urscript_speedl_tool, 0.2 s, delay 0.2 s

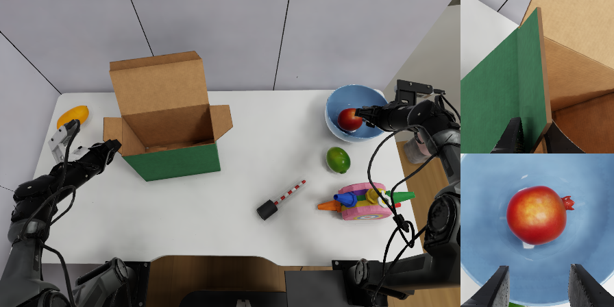R 373 690 407, -4 86 52, 98 14 -17, 39. L -318 633 306, 31 55 77, 72 -67 18, 13. Camera 862, -3 91 41, 100 4 0

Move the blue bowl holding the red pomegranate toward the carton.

speedl(in_tool([0.019, 0.068, 0.023, -0.04, -0.01, 0.15]), a=5) # right
rq_move(153) # right
speedl(in_tool([-0.038, 0.001, -0.045, 0.00, 0.09, -0.02]), a=5) # left
rq_move(225) # left
